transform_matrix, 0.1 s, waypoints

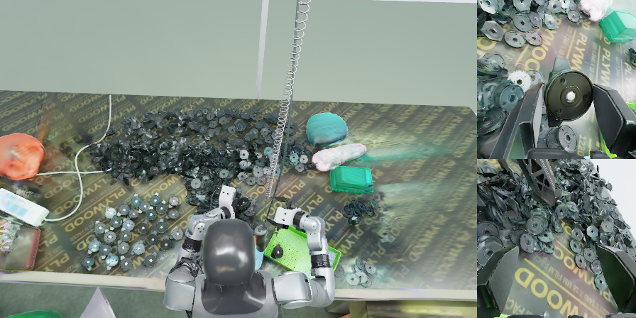R 303 -133 150, 55 73 -40, 79 -31 53, 69. L 337 -39 132, 60 -65 -47, -50 -76 42, 42. Camera -143 1 1114, 57 -2 -82, -2 -100 1
right matrix: -0.260 0.792 0.553 0.303 0.610 -0.309 0.730 -0.133 0.749 0.527 -0.402 0.150; gripper: 0.069
left matrix: 0.626 -0.495 0.603 0.337 0.020 -0.762 -0.647 -0.039 0.780 0.417 -0.467 0.132; gripper: 0.042

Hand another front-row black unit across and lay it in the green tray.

right matrix: -0.333 0.756 0.564 0.321 0.626 -0.270 0.731 -0.124 0.705 0.597 -0.383 0.150; gripper: 0.068
left matrix: 0.620 -0.507 0.599 0.352 0.041 -0.741 -0.670 -0.085 0.784 0.440 -0.438 0.128; gripper: 0.000
